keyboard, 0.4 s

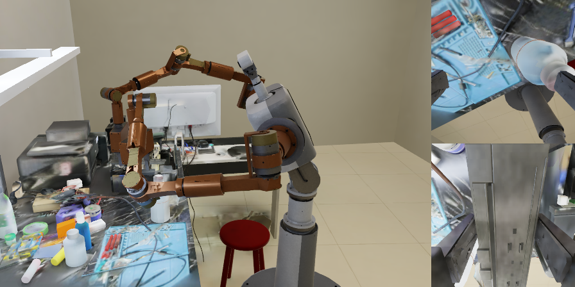R -400 641 1544, 1 100 -1, -2 1 100, 39. L -284 611 1359, 5 100 5, 38 -7 92, 84. Base. Camera 854, 0 34 94, 100 0 0

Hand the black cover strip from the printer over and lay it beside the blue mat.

R> x6 L> d32 r3 w103 k4 q6 l2
